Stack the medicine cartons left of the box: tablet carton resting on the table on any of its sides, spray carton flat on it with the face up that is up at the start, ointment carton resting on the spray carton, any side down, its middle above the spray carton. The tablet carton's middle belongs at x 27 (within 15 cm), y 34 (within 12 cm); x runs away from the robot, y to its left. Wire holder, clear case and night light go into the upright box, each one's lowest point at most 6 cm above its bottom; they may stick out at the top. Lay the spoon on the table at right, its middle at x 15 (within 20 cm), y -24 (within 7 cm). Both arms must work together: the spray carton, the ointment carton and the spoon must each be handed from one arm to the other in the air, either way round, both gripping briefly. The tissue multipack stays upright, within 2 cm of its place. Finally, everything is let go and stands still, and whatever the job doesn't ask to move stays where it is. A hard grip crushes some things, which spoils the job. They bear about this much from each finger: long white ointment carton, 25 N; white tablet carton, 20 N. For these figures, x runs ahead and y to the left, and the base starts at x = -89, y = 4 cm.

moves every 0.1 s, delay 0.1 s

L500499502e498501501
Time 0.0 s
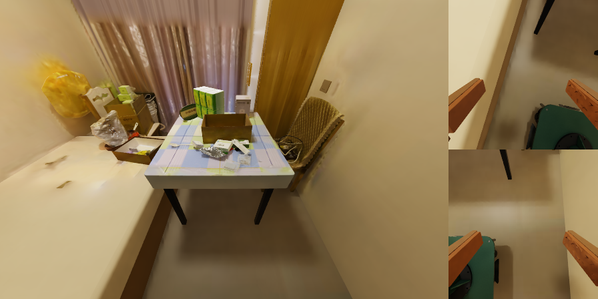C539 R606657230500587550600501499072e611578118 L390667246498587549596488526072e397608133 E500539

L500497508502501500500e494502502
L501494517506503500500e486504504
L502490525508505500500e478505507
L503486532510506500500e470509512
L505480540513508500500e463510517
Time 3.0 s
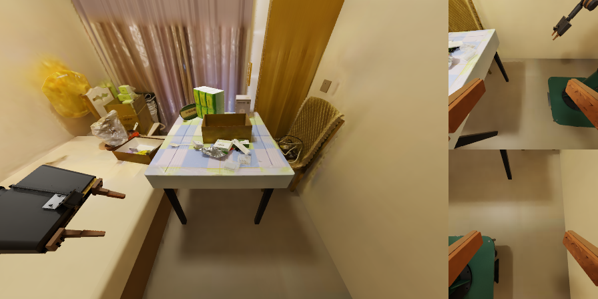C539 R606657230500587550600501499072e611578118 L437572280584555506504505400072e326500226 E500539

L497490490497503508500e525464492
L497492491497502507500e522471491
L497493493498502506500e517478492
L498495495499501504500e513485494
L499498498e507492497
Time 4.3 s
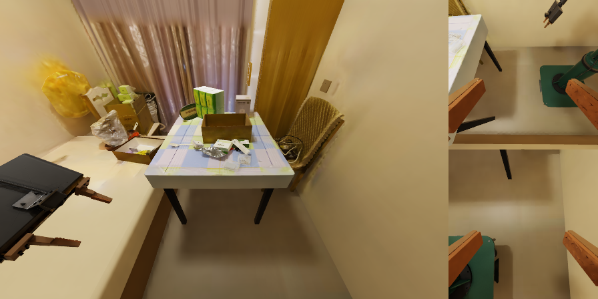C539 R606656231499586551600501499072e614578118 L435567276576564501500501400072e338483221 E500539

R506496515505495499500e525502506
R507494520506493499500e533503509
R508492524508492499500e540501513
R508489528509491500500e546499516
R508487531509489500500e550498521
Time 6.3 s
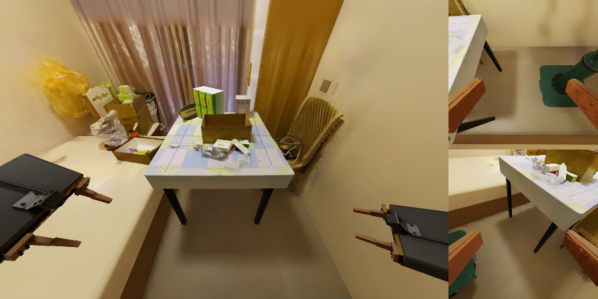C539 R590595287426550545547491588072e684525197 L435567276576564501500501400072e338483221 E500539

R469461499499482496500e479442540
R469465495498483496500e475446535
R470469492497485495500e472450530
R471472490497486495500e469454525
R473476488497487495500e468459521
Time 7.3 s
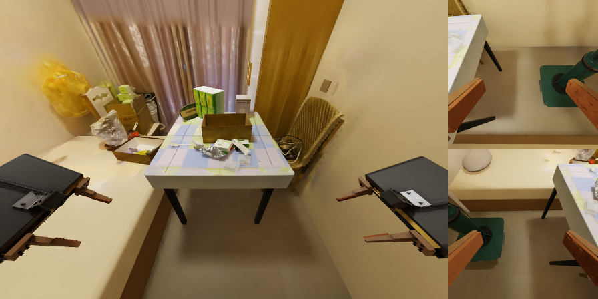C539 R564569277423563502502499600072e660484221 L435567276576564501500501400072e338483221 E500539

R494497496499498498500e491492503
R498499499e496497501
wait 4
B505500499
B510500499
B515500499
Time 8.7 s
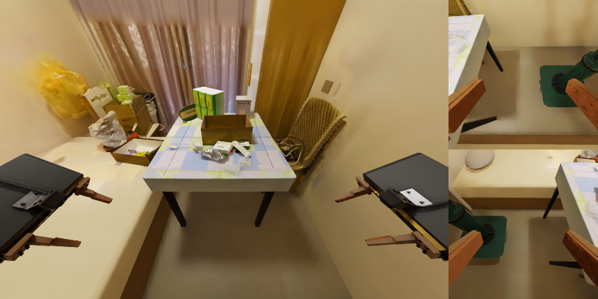C539 R563567279424565500500500600072e657480224 L436566278576564500500501400072e339482224 E500539

B520500500
B520500500
B519500500
B519500500
B519500500
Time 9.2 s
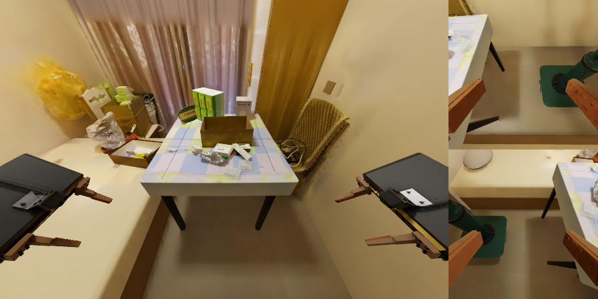C539 R566567279424565500500500600072e660480225 L438567278576564501500501400072e341482224 E500539

B520500500
B520500500
B520500500
B520500500
B520500500
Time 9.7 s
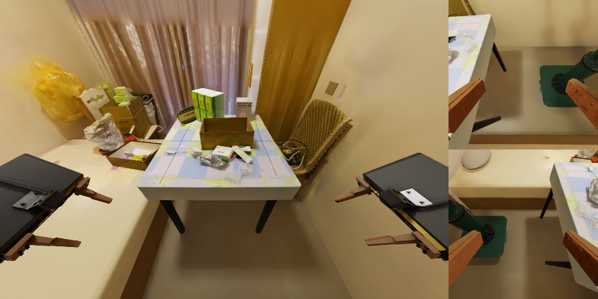C539 R562566276424565500500500600072e656479222 L434566275576564501500501400072e338481220 E500539

B520500500
B520500500
B520500500
B520500500
B520500500
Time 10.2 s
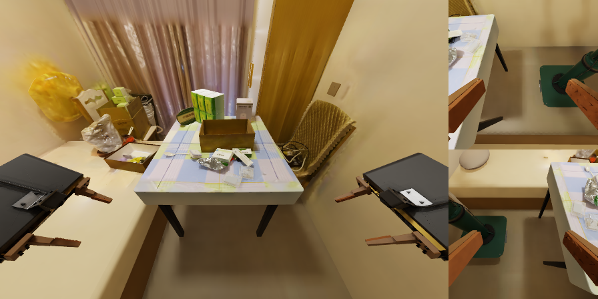C539 R564568280424565500499500600072e659481226 L437567279576564501500501400072e340483224 E500539

B520500500
B519500500
B519500500
B519500500
B520500500
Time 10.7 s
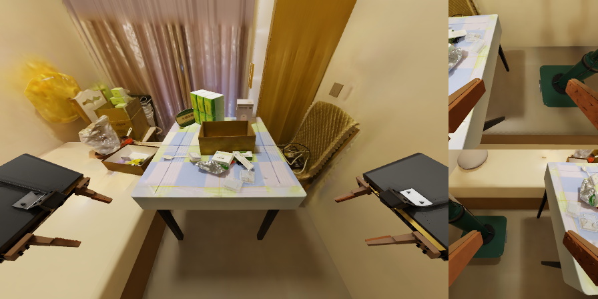C539 R563569279424565500500500600072e657482225 L435569278576564501500501400072e339484223 E500539

B520500500
B520500500
B520500500
B520500500
B520500500
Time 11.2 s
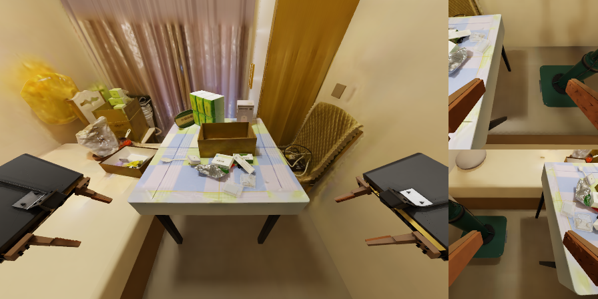C539 R561568279424565499499500600072e656482225 L434568277576564501501501400072e338484222 E500539

B520500500
B520500500
B520500500
B519500500
B519500500
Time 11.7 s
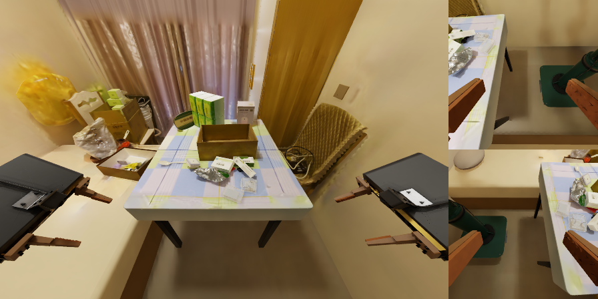C538 R564567279424565500500500600072e659481224 L437567278576564501500501400072e340483224 E500539

B519500500
B520500500
B520500500
B520500500
B520500500
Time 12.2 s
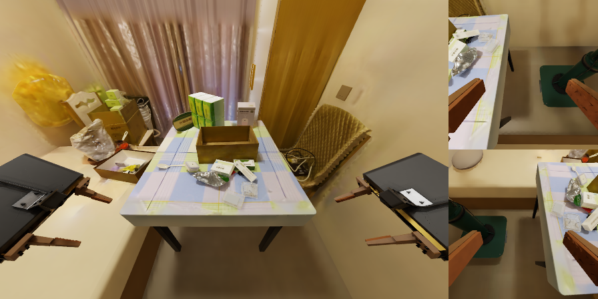C539 R562569281424565500500500600072e656482226 L435569281576564500499501400072e337485227 E500539

B520500500
B520500500
B520500500
B520500500
B520500500
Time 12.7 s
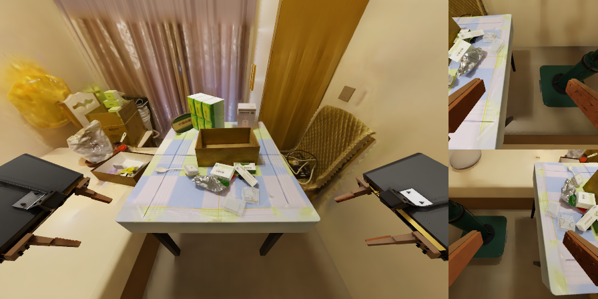C539 R559569281424565500500500600072e653483226 L431569280576564501500501400072e335485226 E500539

B520500500
B520500500
B519500500
B519500500
B519500500
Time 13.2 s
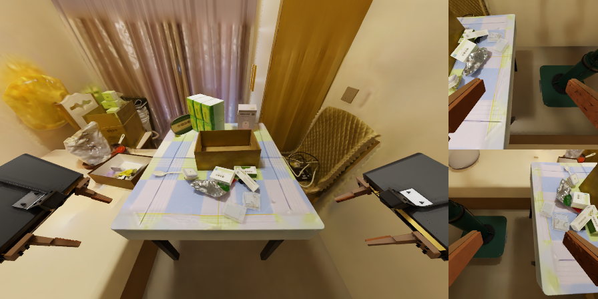C538 R562565279424565500500500600072e656478224 L435564279576564500499501400072e338480225 E500539

B520500500
B520500500
B520500500
B520500500
B520500500
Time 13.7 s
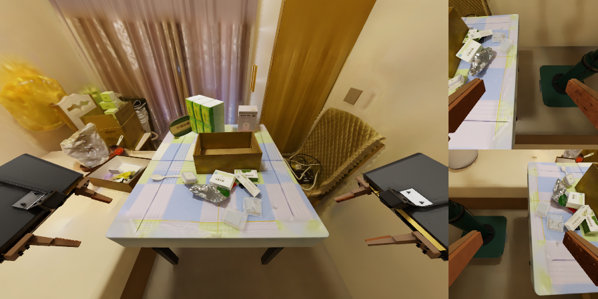C539 R567569279424565500500500600072e661483225 L439569278576564501500501400072e342485224 E500539

B520500500
B520500500
B520500500
B520500500
B519500500
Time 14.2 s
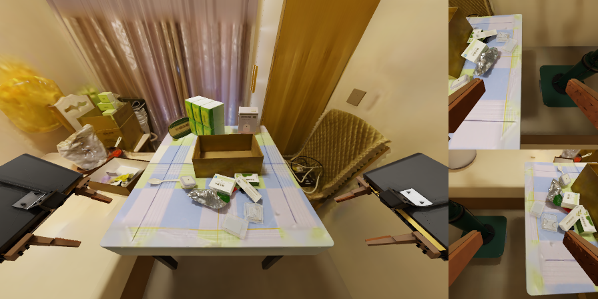C539 R565568281424565500500500600072e659481226 L437568280576564501500501400072e340483225 E500539

B519500500
B519500500
B520500500
B520500500
B520500500
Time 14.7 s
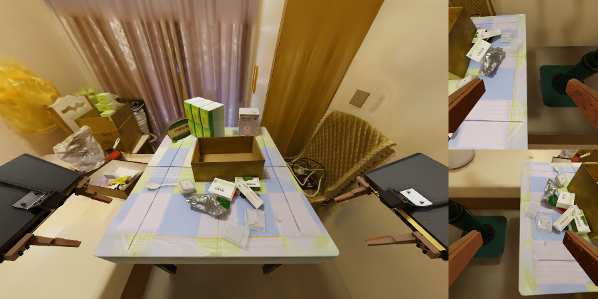C539 R565567279424565500500500600072e659481224 L437567278576564501500501400072e340483224 E500539

B520500500
B520500500
B520500500
B520500500
B520500500
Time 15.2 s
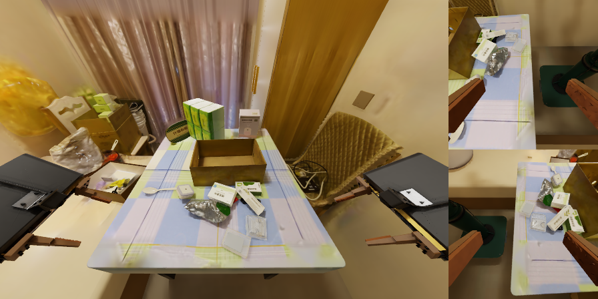C539 R564568282424565500500500600072e659481228 L437567282576564501500501400072e340483227 E500539

B520500500
B520500500
B520500500
B519500500
B519500500
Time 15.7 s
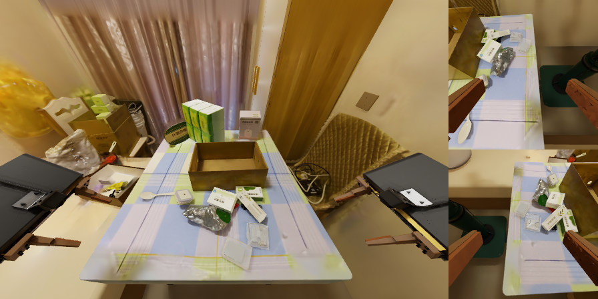C539 R562568279424565500500500600072e657481224 L435568278576564501500501400072e338483223 E500539

B519500500
B520500500
B520500500
B520500500
B520500500
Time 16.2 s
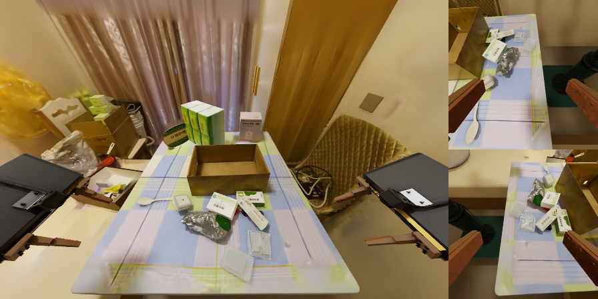C538 R564567279424565500500500600072e659480225 L437567279576564501500501400072e340482224 E500539

B520500500
B520500500
B520500500
B520500500
B520500500
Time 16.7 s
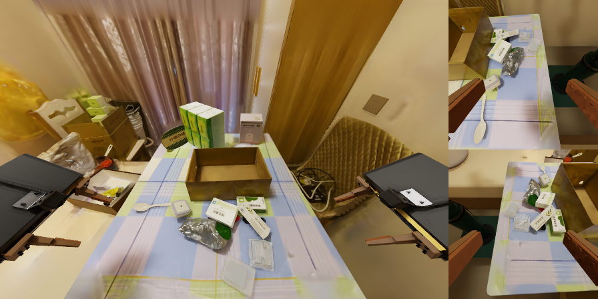C539 R564567277424565499499500600072e659481224 L437567276576564501501501400072e341483220 E500539

B519500500
B519500500
B519500500
B520500500
B520500500
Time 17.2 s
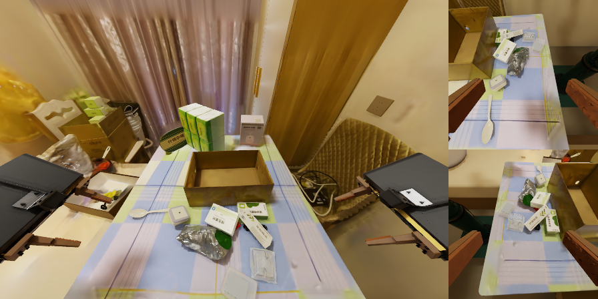C538 R563568277424565500500500600072e658481223 L436568276576564501500501400072e339483221 E500539

B515500500
B510500500
B505500500
hold
hold
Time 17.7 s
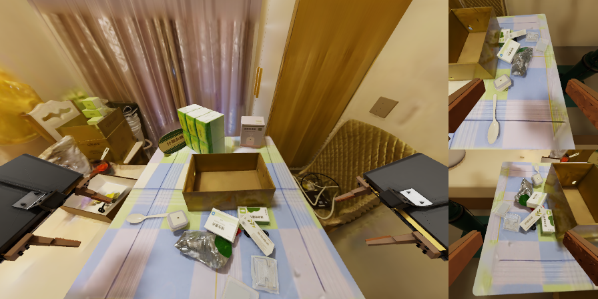C538 R565569278424565500500500600072e659482224 L438568277576564501500501400072e341484222 E500543

hold
E500636
E500636
E500593
E500527
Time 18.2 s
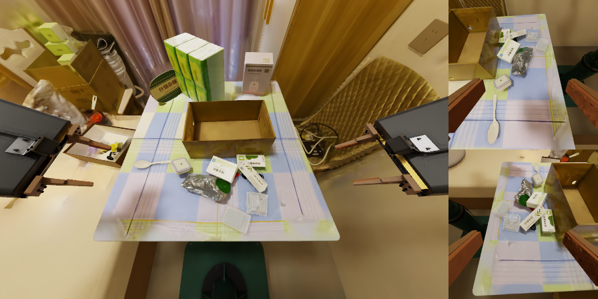C561 R565560276424565500499500600072e660474222 L438560275576564501500501400072e341476220 E500562

hold
hold
L500503503e502500504
L498513512499498501500e502503513
L495527522499496503500e501509524
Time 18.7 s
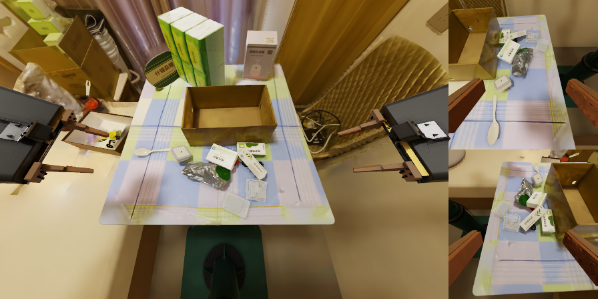C566 R561561276424565500500500600072e655475221 L434563278576565501501501400072e337479226 E500566

L492539529500496503500e500516534
L490550533499496504500e500522541
L488559533498495505500e500528544
L487565529498495505500e500533542
L487567523498495506500e500535539
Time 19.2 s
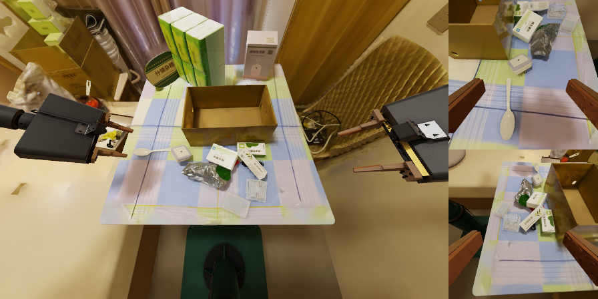C566 R561561276424565500500500600072e655475221 L428589296570571508510501400072e337489243 E500566

L487565517498495506500e500535533
L488557511498496505500e500533527
L490545506498498504500e500526519
L494527502e500516511
L498511500e500507504
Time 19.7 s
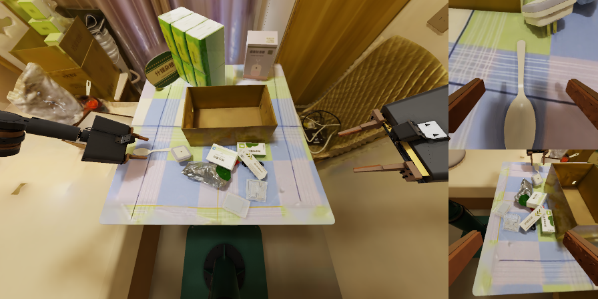C566 R561561276424565500500500600072e655475221 L422615302563577510515500401072e338503256 E500566

L500502500
L500500500
hold
hold
R500500500500500500462 L500501501500499501460
R499500500500500500462 L501502501500499501460
